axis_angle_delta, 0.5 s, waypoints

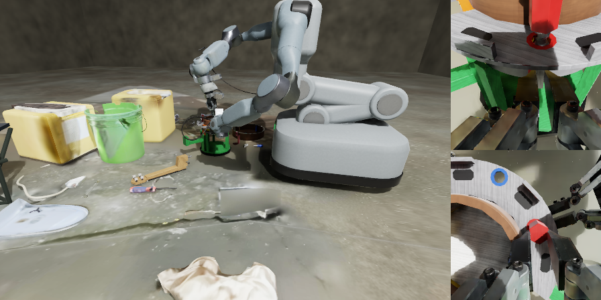R 377 22 236, -26 3 -97, 1 100 3, 16. L 370 29 153, 30 -84 -45, -94 -35 1, 7. Camera 43 1275 603, 20 -89 -40, -98 -22 0

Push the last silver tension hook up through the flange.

right position: 0.0 0.0 -0.6; rotation: 0.29 0.21 0.94 0.5; gripper: 0.0
left position: 0.0 0.0 0.1; gripper: 0.0
